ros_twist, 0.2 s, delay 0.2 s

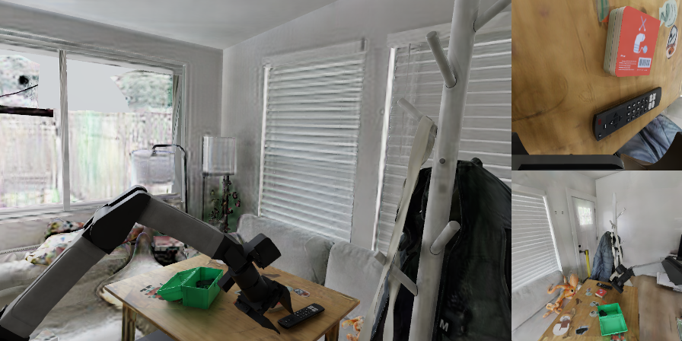R 564 -182 36, 60 1 -80, 80 -1 60, 54. Camera -14 -719 502, 65 75 -12, 76 -65 5

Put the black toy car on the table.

twist: {linear: {x: -0.004, y: -0.006, z: 0.000}, angular: {x: 0.00, y: 0.00, z: 0.00}}
gripper: {position: 0.055}
